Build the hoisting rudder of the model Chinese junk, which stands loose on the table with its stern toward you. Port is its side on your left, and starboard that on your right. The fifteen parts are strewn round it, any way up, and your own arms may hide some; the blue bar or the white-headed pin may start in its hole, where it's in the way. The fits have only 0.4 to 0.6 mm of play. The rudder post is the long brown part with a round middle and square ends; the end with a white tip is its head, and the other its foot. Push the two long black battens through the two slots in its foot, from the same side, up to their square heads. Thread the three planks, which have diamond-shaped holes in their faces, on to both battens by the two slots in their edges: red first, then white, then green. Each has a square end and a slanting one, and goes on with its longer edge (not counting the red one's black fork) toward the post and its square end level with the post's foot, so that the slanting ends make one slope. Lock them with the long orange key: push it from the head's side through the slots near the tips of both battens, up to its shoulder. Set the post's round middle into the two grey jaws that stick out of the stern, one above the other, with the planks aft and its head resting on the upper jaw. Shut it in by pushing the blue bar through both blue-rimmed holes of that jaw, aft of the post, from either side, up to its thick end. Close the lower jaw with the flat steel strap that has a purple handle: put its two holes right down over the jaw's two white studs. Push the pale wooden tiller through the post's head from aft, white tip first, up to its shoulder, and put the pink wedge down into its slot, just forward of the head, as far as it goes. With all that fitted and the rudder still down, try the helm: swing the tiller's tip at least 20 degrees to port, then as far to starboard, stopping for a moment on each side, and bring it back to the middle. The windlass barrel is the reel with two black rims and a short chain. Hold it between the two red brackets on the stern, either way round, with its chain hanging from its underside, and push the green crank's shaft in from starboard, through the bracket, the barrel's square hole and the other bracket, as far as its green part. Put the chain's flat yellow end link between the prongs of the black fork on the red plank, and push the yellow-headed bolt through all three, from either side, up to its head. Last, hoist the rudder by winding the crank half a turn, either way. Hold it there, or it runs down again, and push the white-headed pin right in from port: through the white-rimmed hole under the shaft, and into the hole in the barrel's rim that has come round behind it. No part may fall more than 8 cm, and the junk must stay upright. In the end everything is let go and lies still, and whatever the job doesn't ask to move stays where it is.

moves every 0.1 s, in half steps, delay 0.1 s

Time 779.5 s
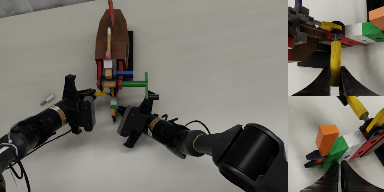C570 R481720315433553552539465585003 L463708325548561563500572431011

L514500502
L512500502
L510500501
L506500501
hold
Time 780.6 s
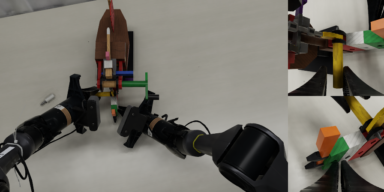C570 R481720315433553552539465585003 L466707325548561563500572431018

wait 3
R507494495 L493494491
R513488490 L486488484
R530484472498500500506 L468476480500496502500
R542482457496498501506 L451470477499492506500
R559480433488498502511 L422474510498476514500
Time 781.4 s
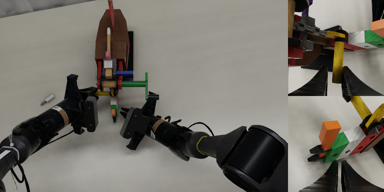C570 R486719312434554552538465586006 L462703324547560565501573432018

R572478415481496504509 L400484539499462520500
R582462414478496497518 L383492561497452524500
R585446421477496491514 L376488570495446524500
R570422457490496481518 L370494565489440523506
R558406488502498472513 L365502557483436520506
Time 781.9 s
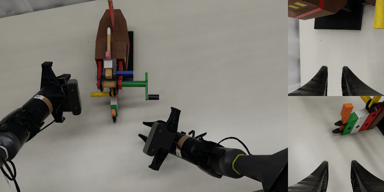C570 R501706296436563543535474590037 L439700337512567573511573432022

R533392508512498471506 L366514537470430516506
R511380522518498474500 L370522521460426511500
R492374529518498484500 L402534493445432501500
R480374532517498490500 L429544470439436490500
R470398542516500500500 L477548448432450477500
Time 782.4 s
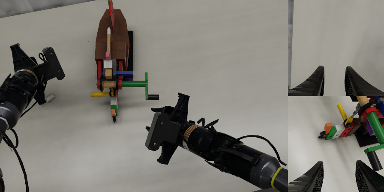C570 R502684301443566549529460587040 L418704341480583552539555426026

R467418554511506508500 L512548437430460468500
R471446553509508509500 L543542435432474463500
R477470551507508507500 L557536437439484460500
R490492533503506504500 L549534450454492468500
R495500520 L536532460467496477500
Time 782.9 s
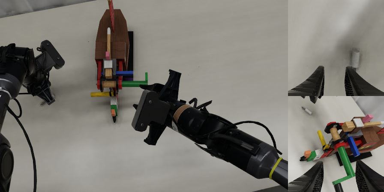C570 R496673310442560555534457583040 L426713331495600508562510422026

R498500512 L515522476481498487500
R499498510 L504510486491500495500
R499498508 L497502492
R497498508 L495500493
R497498506 L493500495
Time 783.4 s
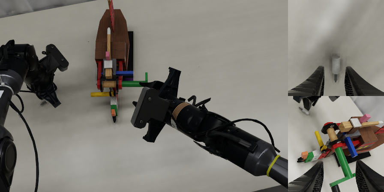C570 R495673311442560555535457583040 L428715329501600502563502422026

R499498504 L493500495
L495500495
L499500496
hold
hold
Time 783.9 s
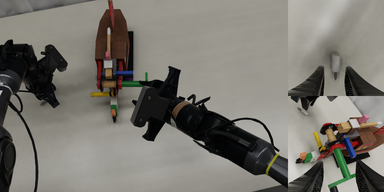C570 R495673311442559556535456583040 L428715328501600501563501422026

hold
L500512500500498500500
L500524500
L500532500500496500500
L500536498
L500532500
L500522500
L500520502
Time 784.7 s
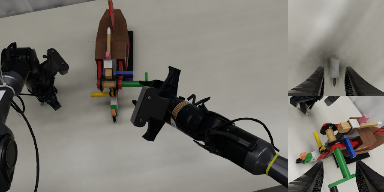C570 R495673311442559556535456583040 L428720328501600500563500422026

L500520502
L500524500
L500524500
L500522500
L500514500
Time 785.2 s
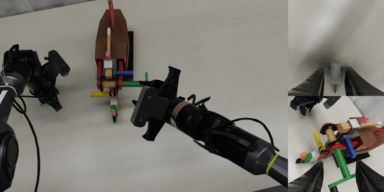C570 R495673311442559556535456583040 L428723328501600500563500422026

L500510498
L500508498
L500506498
L500506500
L500506500
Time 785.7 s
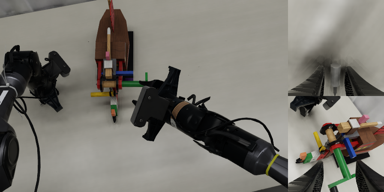C570 R495673311442559556535456583040 L428724328501600500563500422026

L500504500
hold
hold
hold
hold
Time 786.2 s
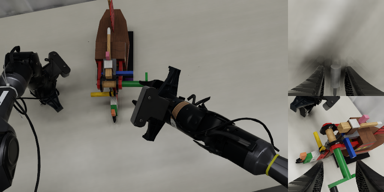C570 R495673311442559556535456583040 L428725328501600501564500423026

L500500500500500500474
L500500500500500500474
L500500500500500500488
L500500500500500500490
L500500500500500500490
L500500500500500500490
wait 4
R511498508512494500496 L500488500
R524496513526488499500 L500476500
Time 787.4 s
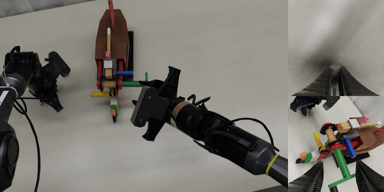C570 R496673312441557557535455582038 L428725328501600501564500423011

R553518509545474494491 L505454493511478493490
R572534502558462488493 L510432489522456487490
R568550487553456483500 L518422486529434480490
R552556475543454479500 L524422489534426474490
R530550474525464481500 L532428488534422468490
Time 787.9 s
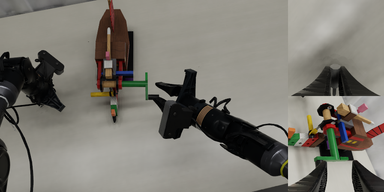C570 R508681313432546557512430570030 L430714324507599513584501446011

R515546480512474483500 L540432489535422466490
R506534487503486490500 L545434492533422462490
R503524490499494494500 L549434494532424460490
R503516492 L553438495530428456490
R505514495 L553440495528428453490
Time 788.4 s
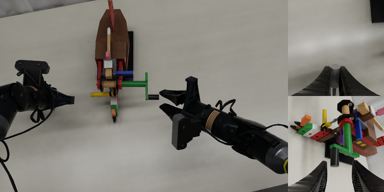C570 R510684311428546552500425566030 L438703320516590540599484498011

R505514495 L549446494527428449490
R505514495 L545448496525430447490
R503510496 L540454499525430447490
R502506498 L536458503523430447490
L529464506524430445490
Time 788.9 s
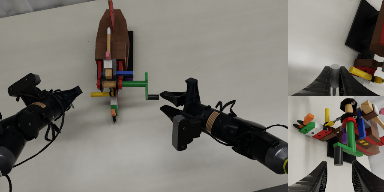C570 R510686310429547552499426567030 L447695318518576562577450540011

L525468507526432443490
L520472513528434443490
L518476515528434443490
L515480520527440447490
L513488524526446453490
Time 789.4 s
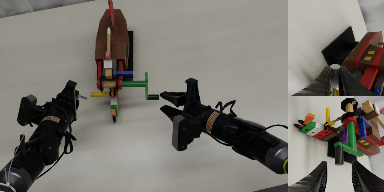C570 R510686310429547552499426567030 L452692319510559580527421555011

L510498528521460464490
L510502530518470474490
L509500521512484485490
L508494513509494493490
L507488509506500499490
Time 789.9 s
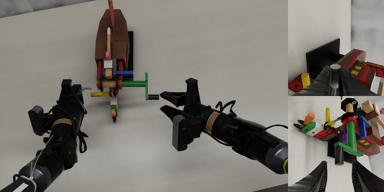C570 R510686310429547552499426567030 L453694323501551586500414551011

L507488509
L507490507
L507488507
L507488507
L505490507
L503494504
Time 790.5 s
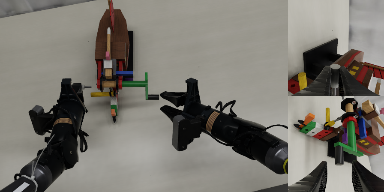C570 R510686310429547552499426567030 L454693324501550587500413550011

L502496502
hold
hold
hold
R491506505498500502500
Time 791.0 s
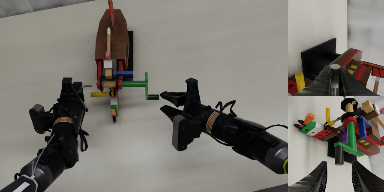C570 R510686310429547552499426567030 L454693324501549587501413549011

R482512512
R476512517498500502500
R471502518
R474496517
R480492512
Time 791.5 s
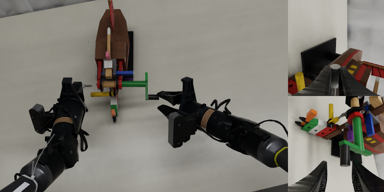C570 R508690313430550550498428569030 L454693324501549587501413549011

R481492510
R478492511
R478494513
R478494513
R481492510
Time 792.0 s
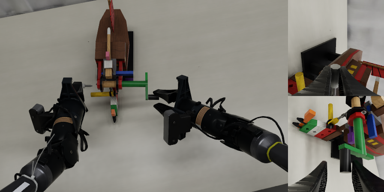C570 R506692314430550550498428570030 L454693324501549587501413549011

R485488506
R487486504
R489486505
R489486505
R489486505
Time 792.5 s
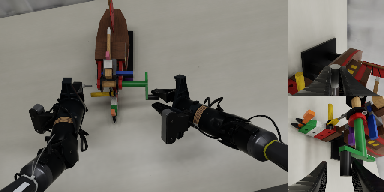C570 R505692315430550551499428569030 L454693324501549587501413549011

R492488503
R496494501
hold
hold
hold
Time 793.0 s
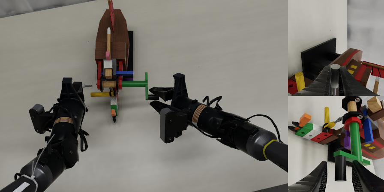C570 R504691315429548551499427568030 L454693324501549587501413549011

hold
R500500500498500502476
R500500500498500502476
R500500500500500502490
R498500498500500500495
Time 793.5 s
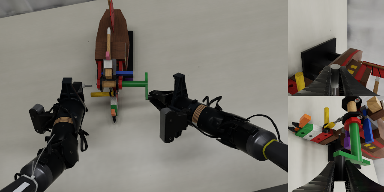C570 R504691315429548551500428569012 L454693324501549587501413549011

R498500498500498500495
R500498500500500500495
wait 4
R500506500
R500510502
R499516504
R499518506
R499516504
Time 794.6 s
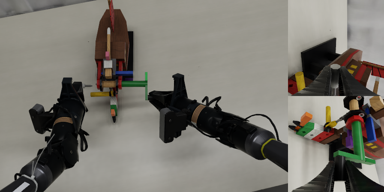C570 R504693315429549550500428569012 L454693324501549587501413549011

R499514506
R499514508
R499514510
R499514510
R499510508
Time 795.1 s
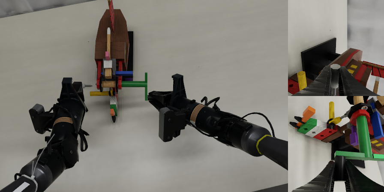C570 R503696317429549550500428570012 L454693324501549587501413549011

R498510512
R500510514
R500510516
R500510516
R500508514
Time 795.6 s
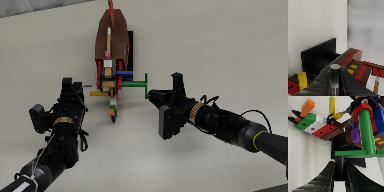C570 R503698319429549550500428570012 L454693324501549587501413549011

R500506516
R500504518
R499504520
R499504520
R500502516
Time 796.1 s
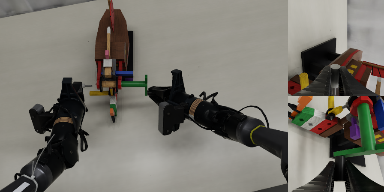C570 R504699322429549551500428569012 L454693324501549587501413549011

R500500516
R500500518
R499498520
R499498522
R500498516
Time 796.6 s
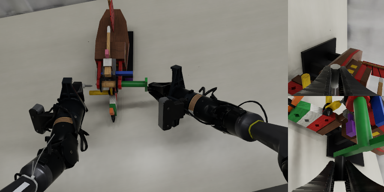C570 R503700325429549550500428569012 L454693324501549587501413549011

R500494516
R500492518
R499490520
R499490520
R500490516
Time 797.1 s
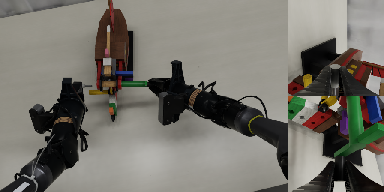C570 R503699328429549550500428570012 L454693324501549587501413549011

R500488516
R500486516
R500484518
R500482518
R500484514
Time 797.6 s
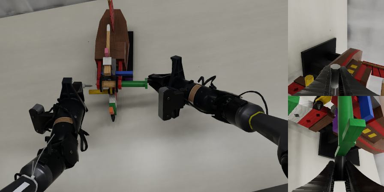C570 R503697330429549550500428570012 L454693324501549587501413549011

R500482512
R500480512
R500476514
R500472516
R500472514
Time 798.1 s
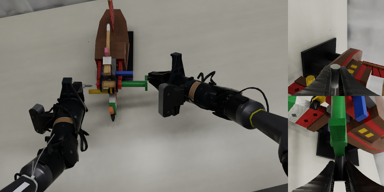C570 R503697331428550549500430571012 L454693324501549587501413549011

R500468512506500499490
R500466512506500499490
R501462510506500501490
R499460510506500501490
R499466506506500501490
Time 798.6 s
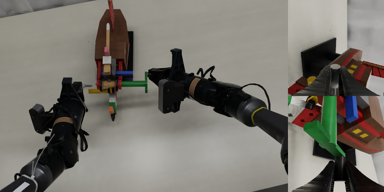C570 R503694333429551549499430571012 L454693324501549587501413549011

R499472504506500501490
R499474504506500503490
R499478504506500503490
R500478502
R500478502
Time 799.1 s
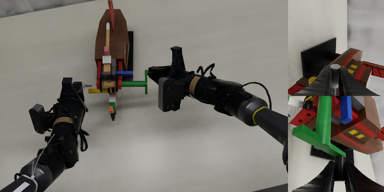C570 R503693333429550549499429571012 L454693324501549587501413549011

R500482502
R500490502
hold
hold
hold
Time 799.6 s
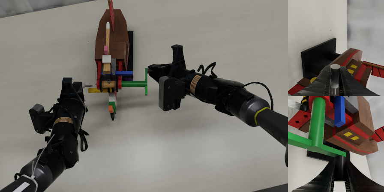C570 R503691333429549550500428570012 L454693324502549587501413549011

L506500501
L512500500500502498490
L512500500
L512502500
L512504502
L508504501
L502506500
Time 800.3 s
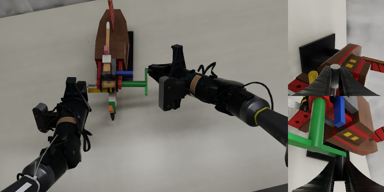C570 R503690333429549550499428569012 L457692324504549587502413548011

L498504500
L498504500
L498504500
L498504500
hold
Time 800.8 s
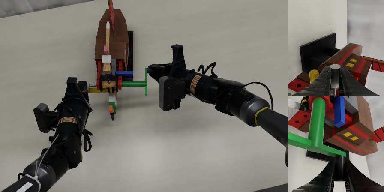C570 R503690333429549550499428569012 L457693324503549587501413549011

hold
hold
hold
hold
hold
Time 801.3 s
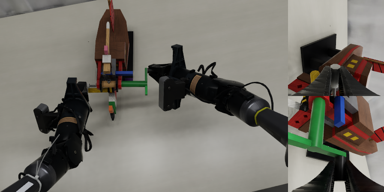C570 R503690333429549550499428569012 L457693324503549587501413549011

L502500500
L504500501
L504500501
hold
L502500500
L504500501
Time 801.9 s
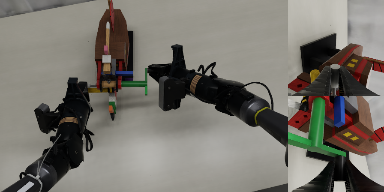C570 R503690333429549550499428569012 L458693324503549587501413549011

L504500501
L506500501
L506500501
L506500501
L506500501
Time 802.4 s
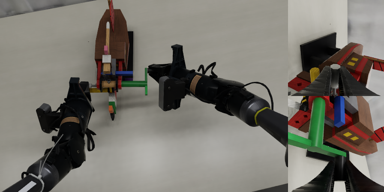C570 R503690333429549550499428569012 L459693324503549587501413549011

L504500501
L504498501
hold
hold
hold
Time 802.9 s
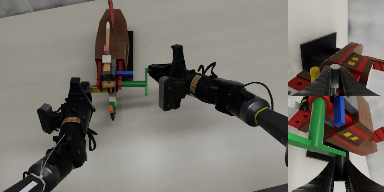C570 R503690333429549550499428569012 L459693324502549587501413549011

L506500501
L506500501
L512500502
L516500500
L522500501
L526500501
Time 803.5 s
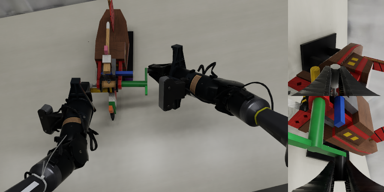C570 R503690333429549550499428569012 L459693324501549587500413549011

L524500501
L512500502
L508500503
L504500503
L504500503
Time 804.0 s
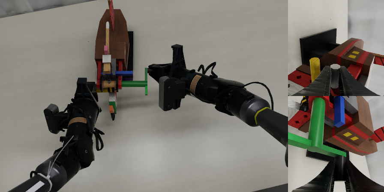C570 R503690333429549550499428569012 L463693324502549587501413549011

L504500503
L504500503
L504500503
L504500503
L504500503
L504500503
L504500501
L502500500
L504500501
L504500501
L504500499
L506500499
L506498499
L506498499
L506500499
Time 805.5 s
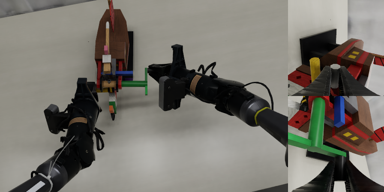C570 R503690333429549550499428569012 L463693324502549587500413549011

L506500499
L506500499
L506498499
L506498499
L506500499
R500500500500500500517 L504500501500500500514
R500500500500500500517 L504500501500500500507
R500500500500500500512 L504500499
R502504498 L494502497
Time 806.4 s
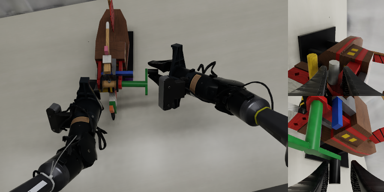C570 R503689333428548550500428569028 L464692325503548588501412548018

R502506498 L495504495
R502506498 L494504497
R504506499 L494504497
R506498499 L493500489
R508490497 L490496483
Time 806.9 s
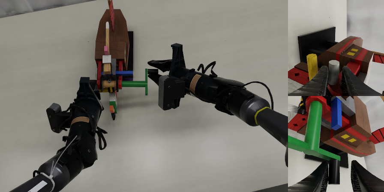C570 R503689333428547550500428569028 L464693324502548588501412548018

R518484488499500496500 L490486468
R529480482 L489480458
R551466468 L490462440
R568456457 L486448425500496500500
R569454451 L484446423
